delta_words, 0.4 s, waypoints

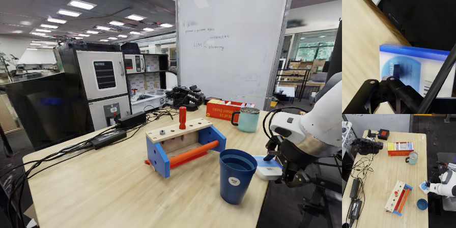R 326 335 372, -2 90 44, 3 44 -90, 69. Camera 342, -1 34 94, 100 1 0

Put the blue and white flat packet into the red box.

R left 1 up 34 near 5 tipaway 0 close 47
